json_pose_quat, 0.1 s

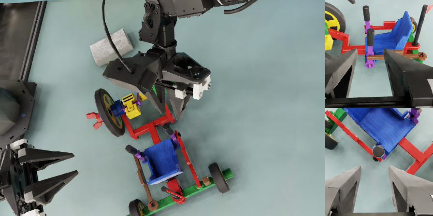R -32 -40 146, -54 11 -84, 35 93 -11, 30. L -155 141 168, 44 -86 -25, -89 -45 1, 29. Camera -244 -205 707, 34 29 -89, 10 -96 -27
{"right": {"position": [-0.032, -0.040, 0.146], "rotation": [0.287, -0.184, -0.940, 0.000], "gripper": 0.030}, "left": {"position": [-0.155, 0.141, 0.168], "rotation": [0.325, 0.675, -0.410, 0.521], "gripper": 0.029}}

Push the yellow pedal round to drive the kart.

{"right": {"position": [-0.014, -0.023, 0.160], "rotation": [0.282, -0.247, -0.927, -0.021], "gripper": 0.040}, "left": {"rotation": [0.324, 0.675, -0.410, 0.522], "gripper": 0.030}}
